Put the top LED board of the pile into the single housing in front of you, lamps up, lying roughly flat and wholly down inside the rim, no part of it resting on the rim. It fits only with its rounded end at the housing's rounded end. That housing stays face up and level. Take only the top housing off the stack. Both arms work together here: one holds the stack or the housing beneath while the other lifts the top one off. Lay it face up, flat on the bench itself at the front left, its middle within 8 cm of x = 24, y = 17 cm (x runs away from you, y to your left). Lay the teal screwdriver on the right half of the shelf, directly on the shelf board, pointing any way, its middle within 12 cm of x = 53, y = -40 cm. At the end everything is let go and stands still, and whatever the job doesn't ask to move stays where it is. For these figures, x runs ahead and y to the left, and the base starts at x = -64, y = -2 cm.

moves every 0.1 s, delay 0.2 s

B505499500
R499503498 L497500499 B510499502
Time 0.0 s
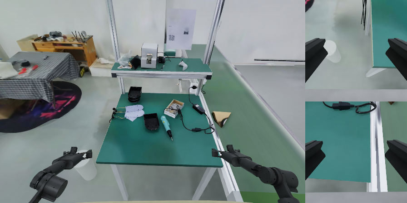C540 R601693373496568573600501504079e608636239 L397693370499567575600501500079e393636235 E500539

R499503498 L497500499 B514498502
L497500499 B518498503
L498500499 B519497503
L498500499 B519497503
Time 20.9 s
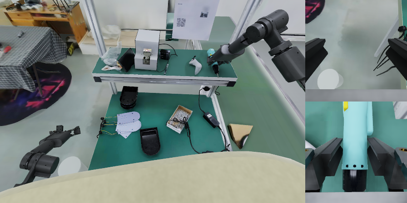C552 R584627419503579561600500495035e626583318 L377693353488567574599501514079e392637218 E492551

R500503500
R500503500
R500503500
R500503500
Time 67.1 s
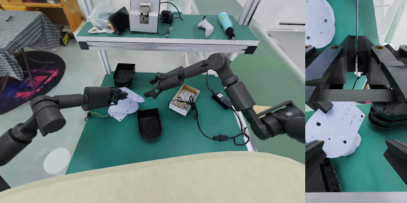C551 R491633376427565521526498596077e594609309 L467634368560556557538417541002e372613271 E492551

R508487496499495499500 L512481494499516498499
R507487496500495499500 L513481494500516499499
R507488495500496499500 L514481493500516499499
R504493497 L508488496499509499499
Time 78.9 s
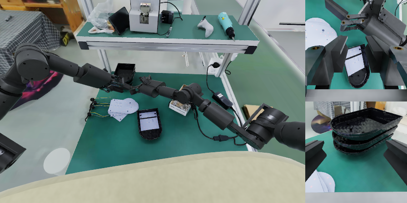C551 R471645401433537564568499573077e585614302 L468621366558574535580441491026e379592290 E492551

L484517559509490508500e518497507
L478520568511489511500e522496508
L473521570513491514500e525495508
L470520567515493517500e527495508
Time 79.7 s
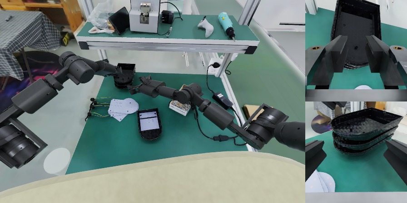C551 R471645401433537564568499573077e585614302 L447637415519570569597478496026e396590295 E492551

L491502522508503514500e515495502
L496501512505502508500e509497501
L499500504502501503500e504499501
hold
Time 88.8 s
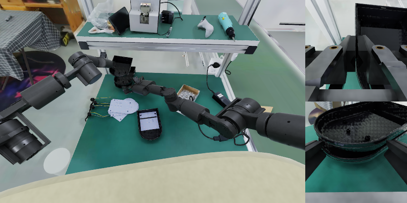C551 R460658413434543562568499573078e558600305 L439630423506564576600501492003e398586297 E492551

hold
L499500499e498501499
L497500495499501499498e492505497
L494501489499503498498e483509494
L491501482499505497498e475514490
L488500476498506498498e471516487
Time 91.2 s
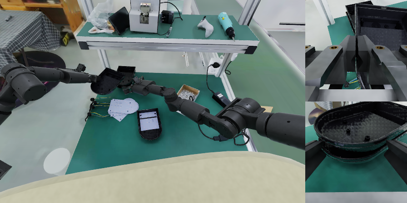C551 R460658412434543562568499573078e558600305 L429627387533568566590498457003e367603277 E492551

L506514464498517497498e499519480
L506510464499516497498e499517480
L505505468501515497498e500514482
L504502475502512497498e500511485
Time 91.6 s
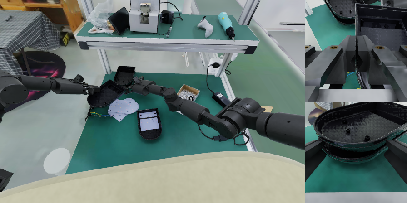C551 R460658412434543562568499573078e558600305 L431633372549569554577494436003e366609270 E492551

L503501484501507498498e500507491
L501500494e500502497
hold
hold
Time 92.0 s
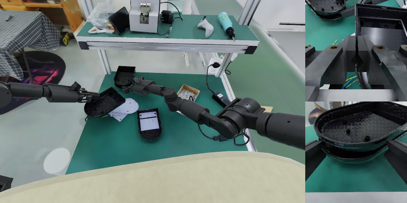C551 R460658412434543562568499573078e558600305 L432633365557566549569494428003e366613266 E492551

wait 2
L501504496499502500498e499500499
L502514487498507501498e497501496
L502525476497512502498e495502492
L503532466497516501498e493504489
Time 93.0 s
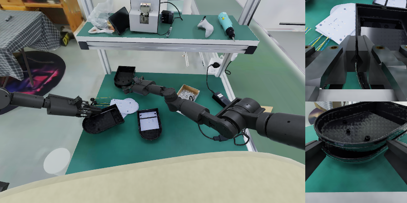C551 R460658412434543562568499573078e558600305 L435648347569568526543491410003e363614260 E492551

L502507482499507497498e496500494
L501502493e499500499
hold
hold
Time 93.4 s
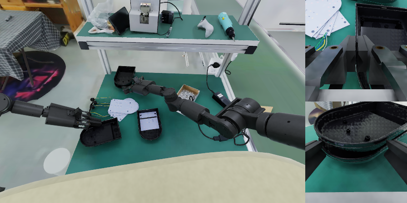C551 R460658412434543562568499573078e558600305 L435653339574565517531489406003e361615258 E492551

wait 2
L500501500
L500503500
L500503500
L500503500
L500503500
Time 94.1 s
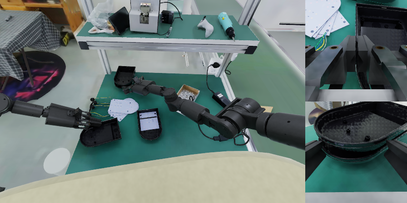C551 R460658412434543562568499573078e558600305 L436653339574565517531489406003e361615258 E492551

L500504500
L500504501
L500503500
L500503500
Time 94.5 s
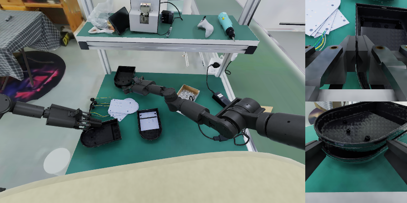C551 R460658412434543562568499573078e558600305 L435654339574565517531489406003e361615257 E492551

L500504500
L500503500
L500503500
L500504500
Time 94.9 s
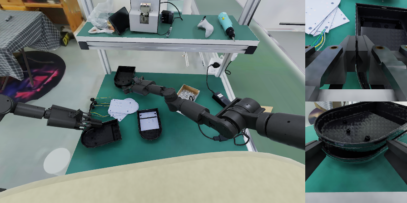C551 R460658412434543562568499573078e558600305 L435656339574565517531489406003e362616257 E492551

L500504500
L500503500
L500503500
L500503500
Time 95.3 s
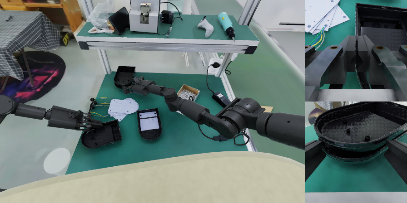C551 R460658412434543562568499573078e558600305 L435657339574565517531489406003e362616257 E492551

L500504500
L500504500
L500503500
L500503500
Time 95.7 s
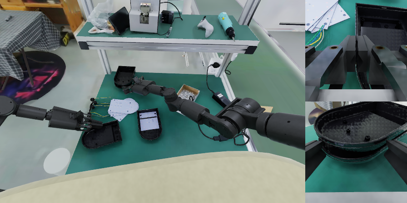C551 R460658412434543562568499573078e558600305 L435658339574565517531489406003e362616256 E492551

L500504500
L500504500
L500503500
L500500500
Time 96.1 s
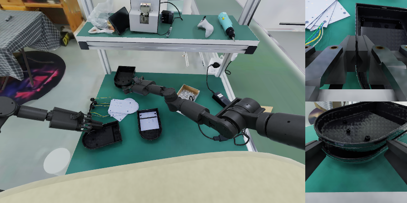C551 R460658412434543562568499573078e558600305 L435660339574565517531489406003e362617256 E492551

L500500500
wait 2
R503496497 L500500500500500500522
R507493493 L500500500500500500522
R507496496502499497500 L500501500500500500519
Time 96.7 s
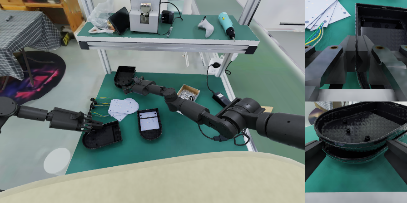C551 R459657411434543561569503573078e561600306 L435660339574565517531489406004e362617256 E492551

R515487488502499497500 L500480500500500500506
R524473479 L500459500
R537468471503499498500e568528497 L483457497501500500540
R547466470503501497500e565529490 L467463493500500500540
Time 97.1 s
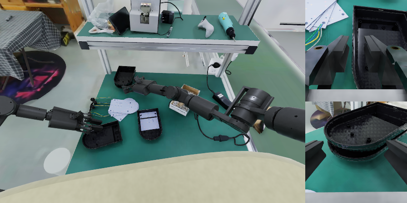C551 R461651407432543560567503574078e575603309 L436653339574565517532488406022e360615257 E492551

R535481485503501496500e537516492 L476480495500500500540
R511497498 L494494499500500500526
L500500499500500500515
L500500500500500500507
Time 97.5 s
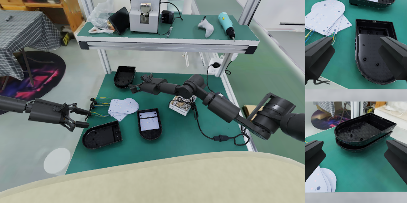C551 R474643400434543562568499573078e590609308 L427643338574565517532489406070e355611257 E492551

hold
hold
hold
hold
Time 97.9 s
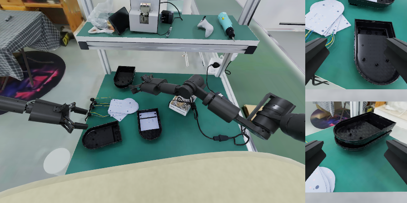C551 R474643400434543562568499573078e590609308 L427643337574565517532489406075e355611257 E492551

hold
hold
hold
hold
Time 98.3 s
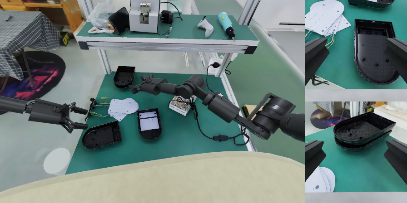C551 R474643400434543562568499573078e590609308 L427643337574565517532489406075e355611257 E492551

hold
hold
hold
hold
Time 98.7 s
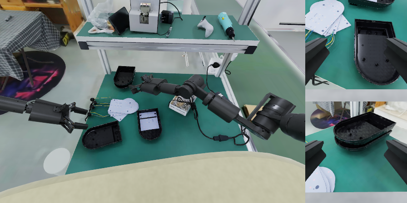C551 R474643400434543562568499573078e590609308 L427643337574565517532489406075e355611257 E492551

hold
hold
hold
hold
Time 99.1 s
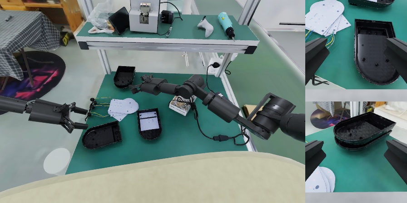C551 R474643400434543562568499573078e590609308 L427643337574565517532489406075e355611257 E492551

done
